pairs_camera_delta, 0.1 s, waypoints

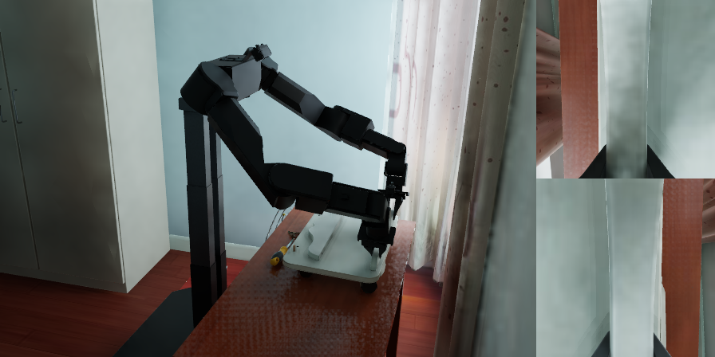R 325 226 1602, 13 77 62, 94 11 -33, 18. L 424 131 1849, -11 99 -2, -94 -10 33, 18. Base. Camera 863, 0 -94 -34

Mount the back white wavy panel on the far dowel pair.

R: position x=-9 y=+8 z=+12 rotation rx=+0.9 ry=-0.5 rz=+0.5 grip=-18 | L: position x=-7 y=+9 z=+3 rotation rx=+1.2 ry=+0.1 rz=+0.3 grip=-18 | base forward=+0 left=+0 turn_left=+0.0
